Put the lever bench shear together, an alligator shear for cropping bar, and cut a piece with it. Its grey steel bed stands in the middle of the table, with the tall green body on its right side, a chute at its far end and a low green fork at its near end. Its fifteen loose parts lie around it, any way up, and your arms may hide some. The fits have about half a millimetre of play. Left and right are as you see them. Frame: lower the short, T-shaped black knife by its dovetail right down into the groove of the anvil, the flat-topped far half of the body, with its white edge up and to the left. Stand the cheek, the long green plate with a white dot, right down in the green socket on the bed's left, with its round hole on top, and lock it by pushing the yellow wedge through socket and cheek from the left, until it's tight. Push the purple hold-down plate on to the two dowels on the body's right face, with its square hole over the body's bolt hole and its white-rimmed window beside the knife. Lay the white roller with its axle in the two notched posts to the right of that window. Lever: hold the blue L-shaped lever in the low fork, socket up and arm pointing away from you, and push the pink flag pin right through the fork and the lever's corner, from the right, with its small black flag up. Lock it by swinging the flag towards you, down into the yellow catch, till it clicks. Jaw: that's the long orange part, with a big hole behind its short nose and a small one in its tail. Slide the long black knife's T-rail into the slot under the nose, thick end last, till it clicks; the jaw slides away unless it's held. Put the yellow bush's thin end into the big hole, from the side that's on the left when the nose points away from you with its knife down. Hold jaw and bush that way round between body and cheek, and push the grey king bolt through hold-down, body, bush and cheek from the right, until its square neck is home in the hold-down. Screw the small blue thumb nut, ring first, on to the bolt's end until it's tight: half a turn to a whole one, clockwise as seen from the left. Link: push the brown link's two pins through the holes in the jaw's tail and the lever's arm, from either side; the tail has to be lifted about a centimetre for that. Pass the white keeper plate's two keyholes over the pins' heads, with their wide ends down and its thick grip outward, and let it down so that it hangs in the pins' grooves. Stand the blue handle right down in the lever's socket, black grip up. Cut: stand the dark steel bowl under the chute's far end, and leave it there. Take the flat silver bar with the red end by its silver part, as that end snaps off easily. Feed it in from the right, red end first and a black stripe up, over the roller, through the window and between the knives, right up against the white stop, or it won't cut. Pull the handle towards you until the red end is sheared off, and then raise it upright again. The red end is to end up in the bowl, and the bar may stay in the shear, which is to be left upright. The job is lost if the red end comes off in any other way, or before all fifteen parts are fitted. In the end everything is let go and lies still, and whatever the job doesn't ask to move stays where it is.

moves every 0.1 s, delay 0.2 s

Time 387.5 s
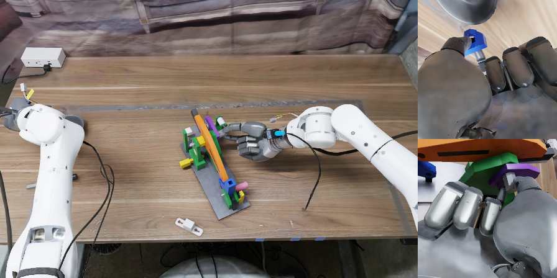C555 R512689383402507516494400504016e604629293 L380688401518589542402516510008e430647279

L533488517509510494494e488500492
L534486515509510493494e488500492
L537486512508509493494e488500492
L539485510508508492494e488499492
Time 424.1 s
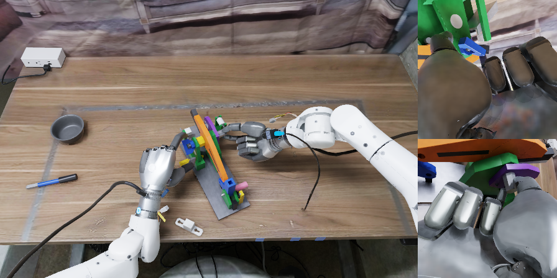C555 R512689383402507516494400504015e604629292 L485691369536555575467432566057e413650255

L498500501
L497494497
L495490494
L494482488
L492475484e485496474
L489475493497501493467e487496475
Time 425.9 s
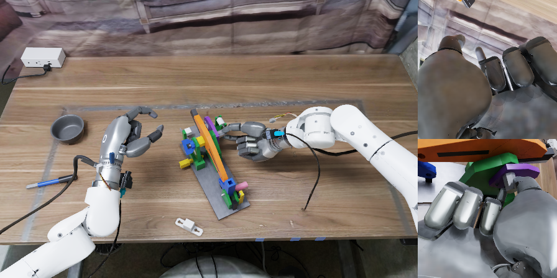C555 R512689383402507516494400504015e604629292 L467664374572540556446482582024e399640243

L489486508490502487500
L496494503488502493500
L502503499485503498500
L508509495484504501500
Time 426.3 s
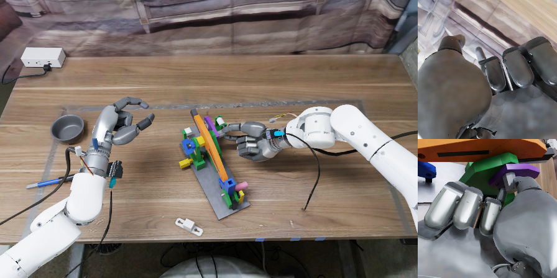C555 R512689383402507516494400504015e604629292 L462658377581532549447504585024e396637242

L509510495485503502500
L510511496484503503500
L511511496483504503500
L511510496483504503500
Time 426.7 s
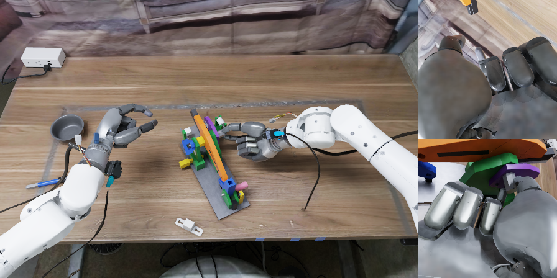C555 R512689383402507516494400504015e604629292 L465665375583542537450526583024e393632244

L511510497484504503500
L511510497484504503500
L512511497483503503500
L512511497483503503500
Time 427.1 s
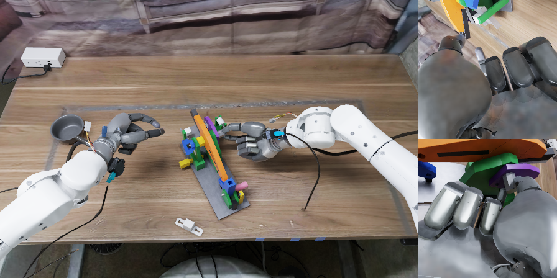C555 R512689383402507516494400504015e604629292 L469672372583553519453546576024e392629250

L512511498483503502500
L511512499483503502500
L511512500484503502500
L508506502490502502500
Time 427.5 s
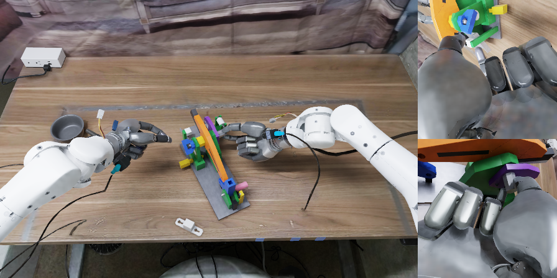C555 R512689383402507516494400504015e604629292 L473679369582558501455563563024e396629261

L508504503494501501500
L509505501495501500500e505494516
L509506500495501500500e504492515
L505505502496501501500
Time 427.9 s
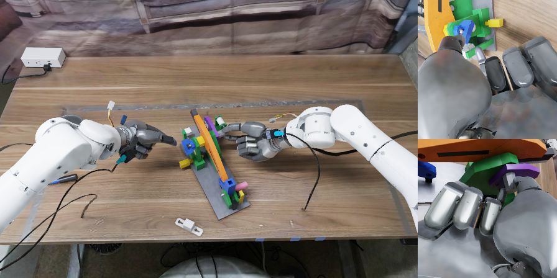C555 R512689383402507516494400504015e604629292 L475682369580559491455570555024e400629270

L505505502497501501500
L507504501497501500500
L506504501497501500500
L506504501496501500500
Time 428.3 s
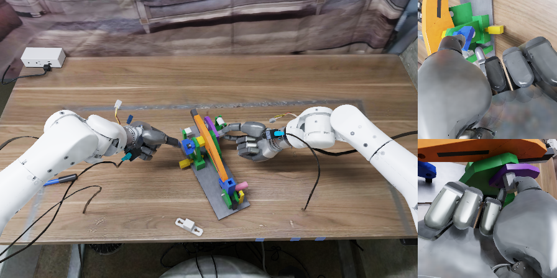C555 R512689383402507516494400504015e604629292 L479685369580558486455574551024e401627275

L504502501e502493509
L502499502e499493505
L499499503
L499499502
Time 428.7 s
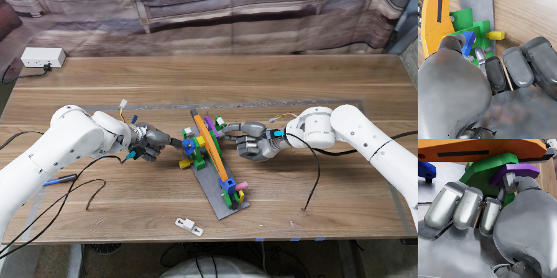C555 R512689383402507516494400504015e604629292 L481687369580557482456576548024e403626278

hold
L500499502
hold
hold
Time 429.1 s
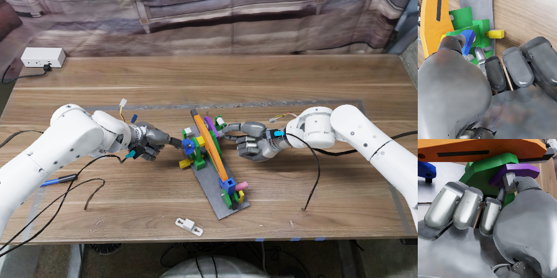C555 R512689383402507516494400504015e604629292 L480687369580558482456576548024e403626278

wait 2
L505503500
L508505501
L510505500
L508505500
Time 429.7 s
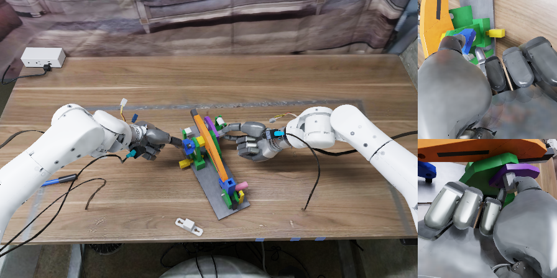C555 R512689383402507516494400504015e604629292 L481687370580558483456576548024e403626279

L506505500e501495505
L506505500e500494506
L504505502
L504504501
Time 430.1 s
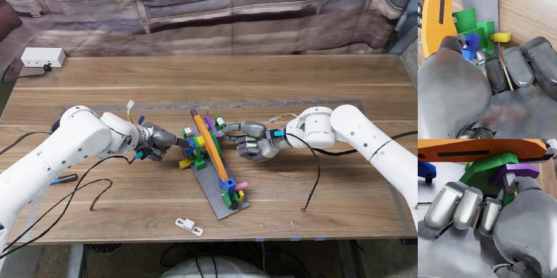C555 R512689383402507516494400504015e604629292 L485689370580557482456576548024e405626280

L504502500500501500475
L501501500500501500475
L501500500500500500494
L501500500500500500494
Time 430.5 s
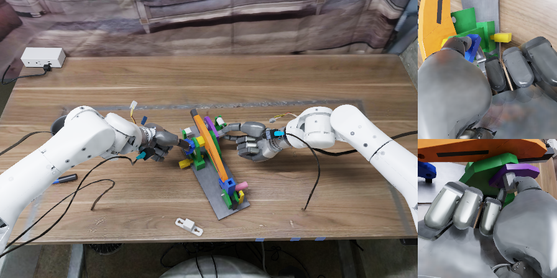C555 R511689383402506516494400504015e604629292 L486690370580558482456576548008e405626281

L501500500500500500494
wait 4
L500500500507500503494
L500500500515500507494
L501500498518500508494
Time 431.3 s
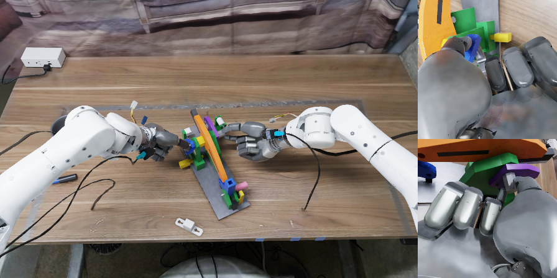C555 R511689383402507516494400504015e604629292 L486690371579559483455574549008e405626281

L501499498517500507494
L501500498517500507494
L502500498517501507494
L502500497517501507494
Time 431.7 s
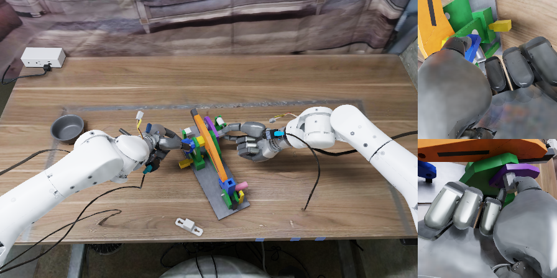C555 R511689383402506516494400504015e604629292 L486690371571570499447555565008e403630275

L502500497517500507495
L502500497517500507495
L502500497517501507495
L502501497517501508495
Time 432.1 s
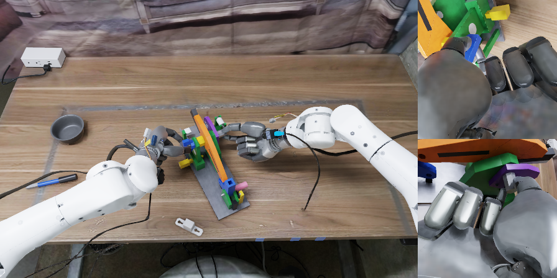C555 R511689383402506516494400504015e604629292 L486690371562577517442531575008e403634270

L502501496517500507495
L503501497517500507495
L503501497517501507495
L503502497517501507495e511521482
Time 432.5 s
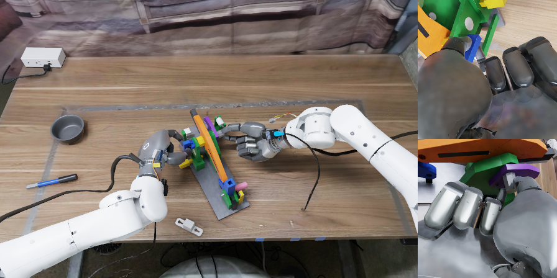C555 R511689383402506516494400504015e604629292 L485690371552577536440504580008e405638265

L503502497517500507495e514523480
L503502497516499506495
L503502497516500507495
L503502497517501507495
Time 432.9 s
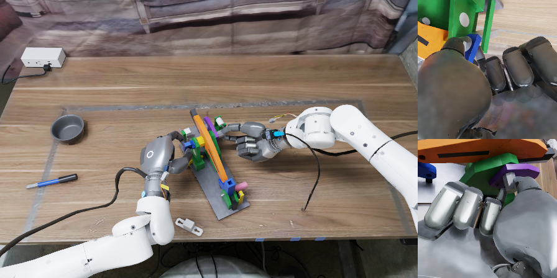C555 R511689383402506516494400504015e604629292 L486690371544573553441479578008e408644261

L503502497517501507495e519521481
L503502498517500507495e525525473
L503502498516500506495
L502502498516500505495
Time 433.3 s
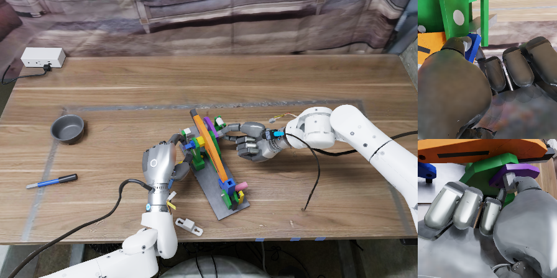C555 R511689383401506516494400504015e604629292 L486690371534561571447450568008e416652256

L503502497516500506495e546526465
L502503497509500502495
L500503498
L501502498
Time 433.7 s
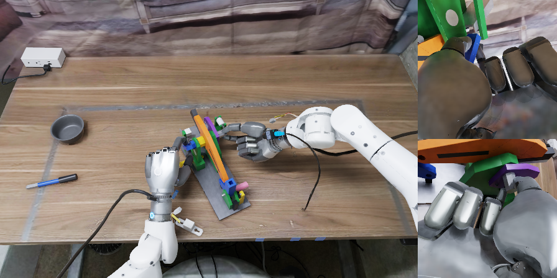C555 R511689383402506516494400504015e604629292 L486690371528548583454431556008e429660246

L501501498
L501501498
L501501498
L501501498
L501501498
L501501498500500500521
L501501498500500500521
L501501499500500500513
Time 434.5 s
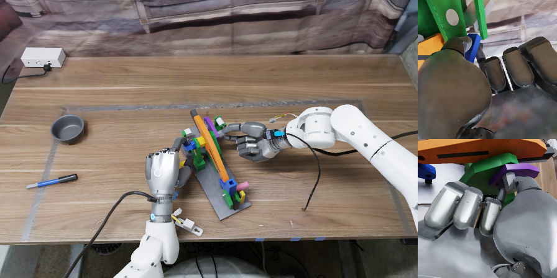C555 R512689383402507516494400504015e604629292 L486690371529546584452431554009e432662244

hold
hold
hold
hold
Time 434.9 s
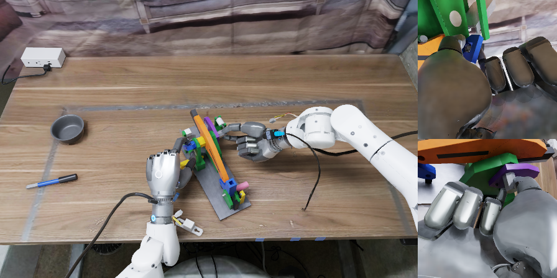C555 R511689383402506516494400504015e604629292 L487690370529546584453431555023e432662244

L496497497
L492496493
L484494485
L480493481e488498469
L484495484e496500470
L488500493493500495535
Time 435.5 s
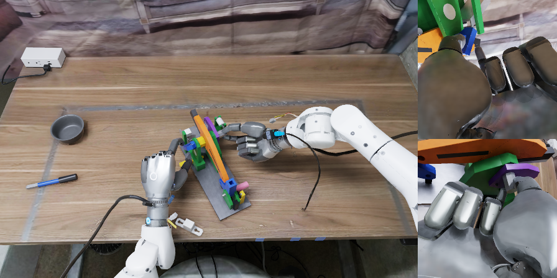C555 R511689383402506516494400504015e604629292 L484688368529546584452431554023e429661241

L493501500487501490535
L496497501487502489516
L497496500487502489500e497498484
L497497500487502489500e497498485
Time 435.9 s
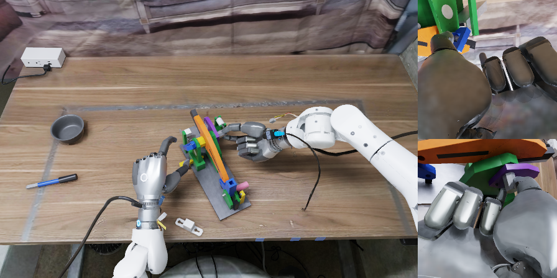C555 R511689383402506516494400504015e604629292 L480688364535552578448442562056e426660232

L495497501487502488500
L496498501487502489500
L496497501487502490500
L496497501486502490500
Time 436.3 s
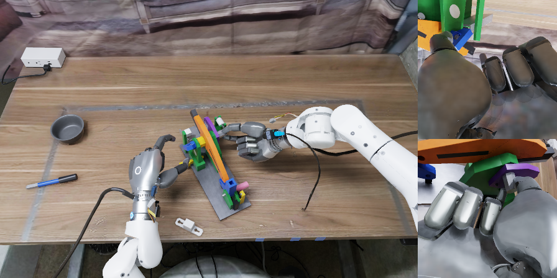C555 R511689383402506516494400504015e604629292 L480687365546558567442462572057e425660228

L495497502487502489500
L495497502487502489500
L495498502487502490500
L495496503487502490500
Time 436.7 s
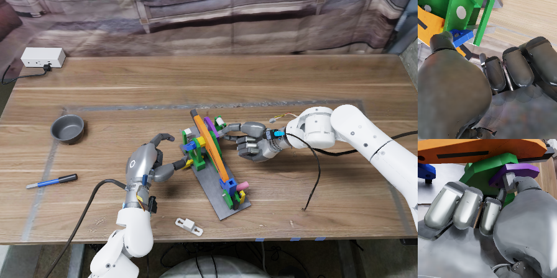C555 R511689383402506516494400504015e604629292 L479687365560561551441491580057e423658226

L495497503487501490500
L495495504487501490500
L496495504487502489500
L495494505487502489500
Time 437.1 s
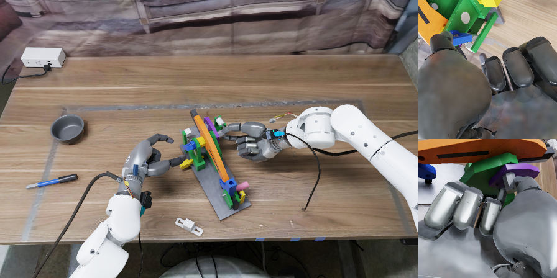C555 R511689383402506516494400504015e604629292 L478688365571559537444517581058e421658227

L494495506487501489500e494497515
L494495506488501489500e494497517
L494496506488502490500
L493498505487502490500
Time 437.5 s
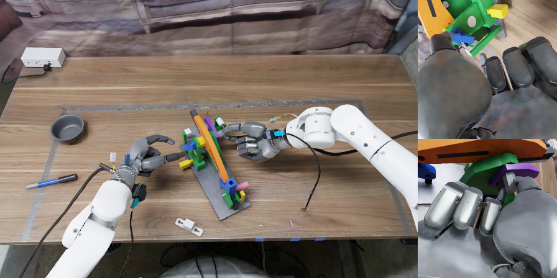C555 R511689383402506516494400504015e604629292 L478688366581552525451540577058e421658231

L493497506487501490500
L497498506490500493500
L502499505493500495500
L506501503494501495500
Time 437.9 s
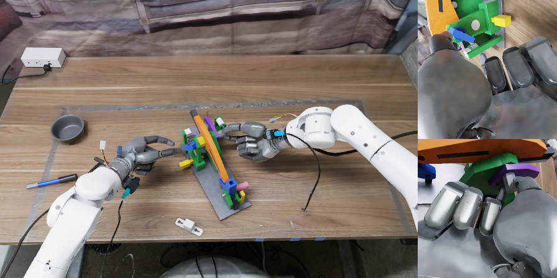C555 R511689383402506516494400504015e604629292 L476687367590541513462562568058e419657239

L506502503495501495500
L504502503496501496500
L502501501497500498500
hold
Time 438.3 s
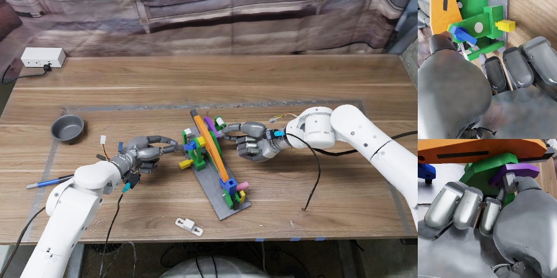C555 R511689383402506516494400504015e604629292 L478688368593535509468570564058e421657243

hold
hold
hold
L505500500
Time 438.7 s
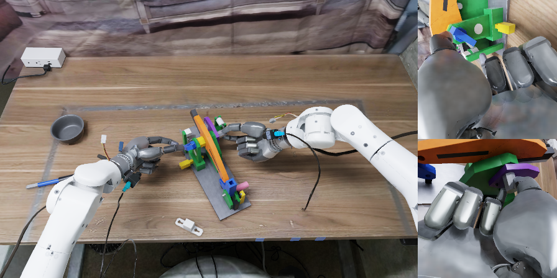C555 R511689383402506516494400504015e604629292 L479688368594535508468572562058e421657244

L509502499
L512503498
L510503498500501500500
L508503499
L508503500
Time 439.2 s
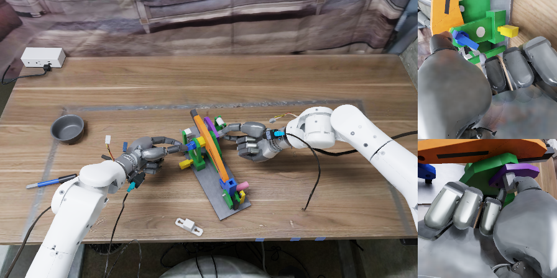C555 R511689383402506516494400504015e604629292 L482689368594534508468572562058e422658244

L508503499
L507503499
L504503499500501500460
L502502499500501500460
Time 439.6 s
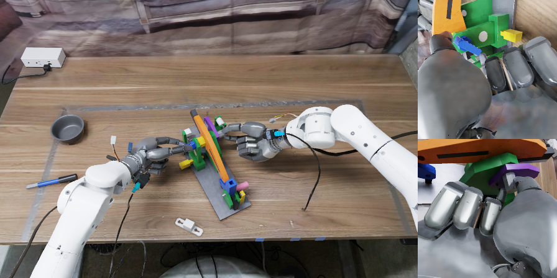C555 R511689383402506516494400504015e604629292 L484689368594534508469571563058e424659245

L500501499500500500464
L501501499500500500464
L501501499500500500464
hold
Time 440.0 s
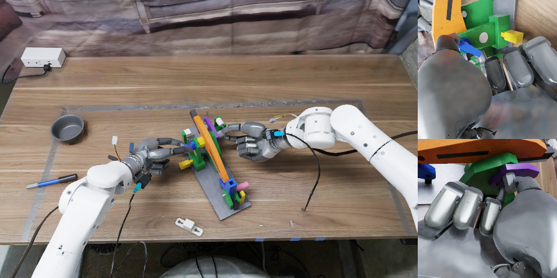C555 R511689383402506516494400504015e604629292 L485689368594534508469571563039e424659245

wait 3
L500501499505500503490
L501501499510500506490
L501501499513500506490
L501501499513501506490
L500500500500500500490
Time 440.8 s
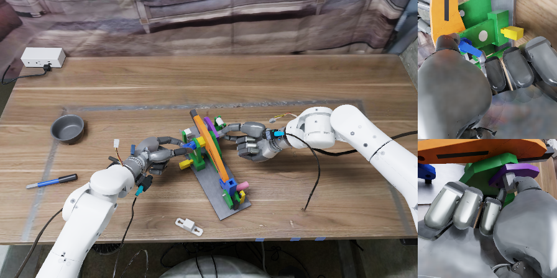C555 R511689383402506516494400504015e604629292 L485690368592538510466565567039e424659242

L500500500500500500490
hold
hold
hold
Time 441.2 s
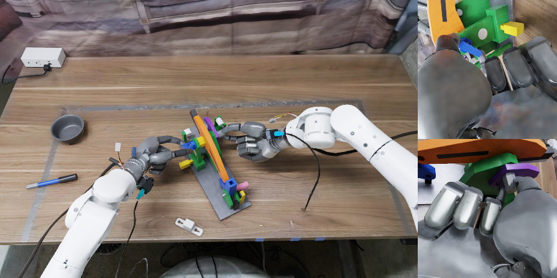C555 R511689383402506516494400504015e604629292 L485690368591540513463558572039e423659239

hold
L500500500500500500524
L500500500500500500524
L500500500500500500519
hold
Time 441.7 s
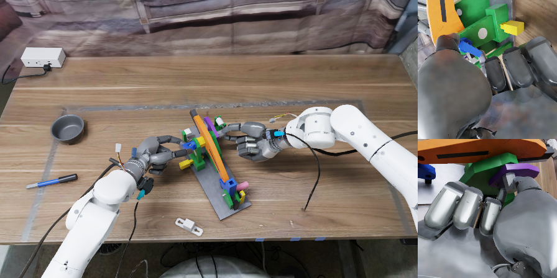C555 R511689383402506516494400504015e604629292 L485690368590541514463557573047e423659239

hold
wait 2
L495495500
L491491499
L484482499
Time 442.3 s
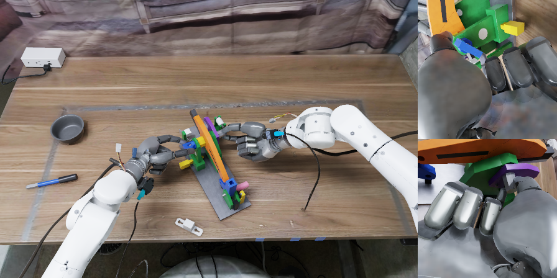C555 R511689383402506516494400504015e604629292 L485690368590541514463557573057e423659239

L479477498
L470485495500497503487
L465498491500494505487
L464506487499493506500
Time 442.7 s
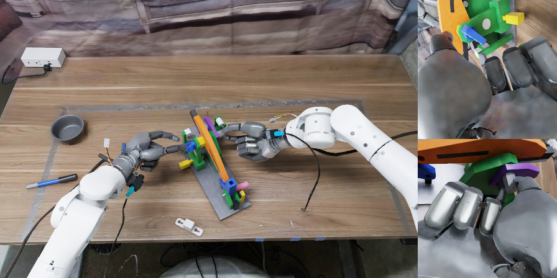C555 R511689383402506516494400504015e604629292 L479683367590541514462557573055e419657237

L476505490499496504500e488493486
L476503491500496503500e487492487
L470504490500495505500
L464506487499494506500
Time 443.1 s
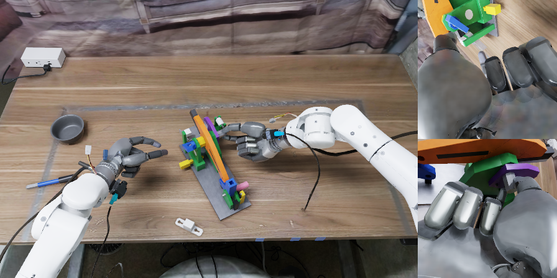C555 R511689383402506516494400504015e604629292 L467684363586547520454555569046e415655231

L476503491499496504500
L476503492499495504500
L471503490500494505500
L464505487499493506500
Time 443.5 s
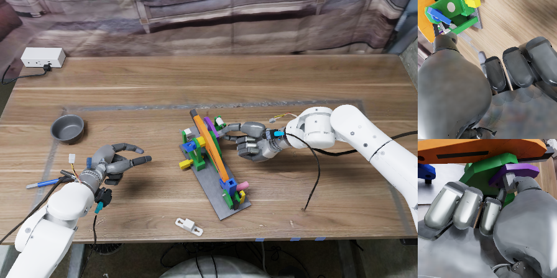C555 R511689383402506516494400504015e604629292 L456685359581552525446553565046e412652225

L476504491499496503500
R500500500500501499518 L476504492499496504500
R500500500500501499518 L470504489499495505500
R500500500501500500514 L464505487499493506500e491488482
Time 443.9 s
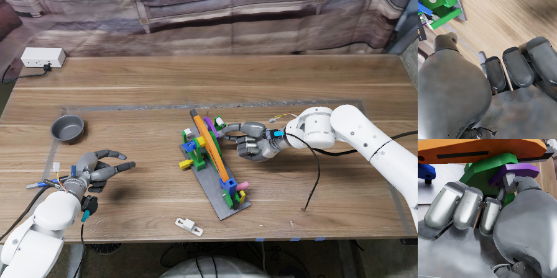C555 R511689383402506516494400504015e604629292 L446686355576557530439550561046e411650219

R502500501 L476504491500495504500e493491488
R506501501 L477504491500496504500
R509500500 L471504489499495504500
R510499499 L464505488499494506500
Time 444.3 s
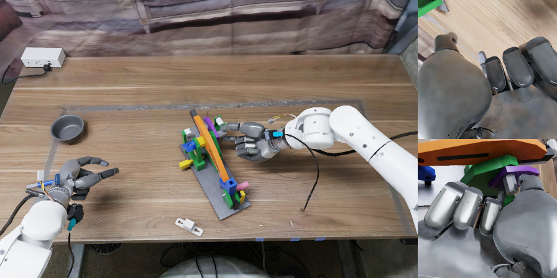C555 R511689383402506516494400504029e605629292 L435688351570562535431546555046e409647213

R506499498 L476503492499496504500
R510499497 L477503491499495504500
R515498496 L470503489499494505500
R520499497 L464505487499493505500
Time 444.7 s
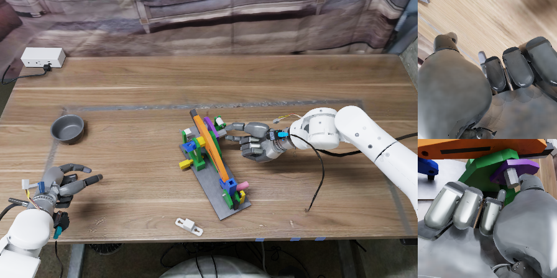C555 R514689382402507517494400504029e606628291 L424690346563567539424542550046e408645209

R512499497 L477504491500496503500
R504500495502496500516 L476505491500496503500e496492491
R498501491505491499516 L470505489499494505500e495490490
R499502491506490499507 L462506486498493507500
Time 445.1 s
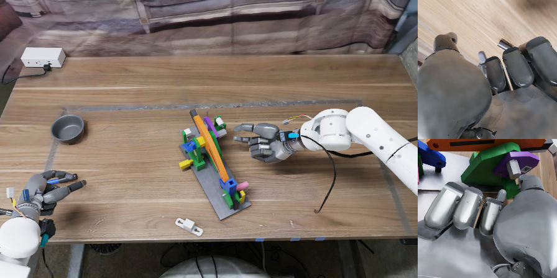C555 R520689381401507516494400503033e609627289 L413691342556571543419538544046e408643204

R500500495504494499500 L477504491499496504500
R500500494504494499500 L476505491499496503500
R499500492505491499500 L470505489499494504500
R499501491506490500500 L462506487499493506500
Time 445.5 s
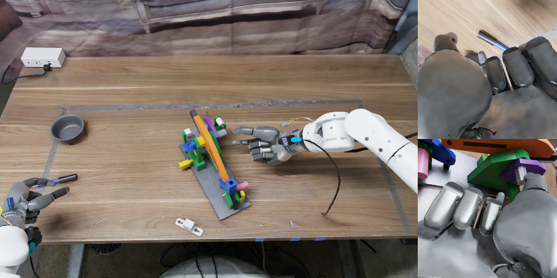C555 R520689379400506507493400497043e610626289 L403692338549575545414533538046e407640202

R499500495504493500500 L476504491499495504500
R501501495504494499500 L476504490499495503500
R499500494506491499500 L470505489500494504500
R499501492506490499500 L463506487499493506500
